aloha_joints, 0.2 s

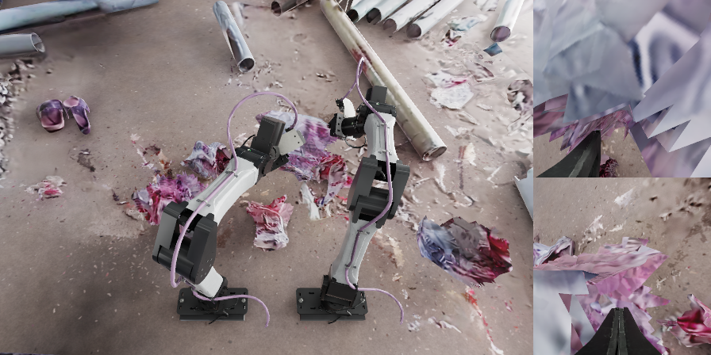R joints -14 119 109 -55 -43 -8, 497 -179 225, 47 59 -66, 22 -80 -56, 0. L joints -27 89 71 -22 -7 41, 411 -14 242, 73 -23 -64, -66 -51 -55, 32. Camera -144 19 915, 55 0 -84, 0 -100 0
[-0.465, 1.555, 1.233, -0.389, -0.117, 0.713, 0.36, -0.253, 2.080, 1.904, -0.957, -0.757, -0.133, 0.00]

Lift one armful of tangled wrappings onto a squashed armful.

[-0.625, 1.657, 1.328, -0.413, -0.231, 0.638, 0.36, -0.411, 2.092, 1.936, -1.085, -0.868, -0.300, 0.00]
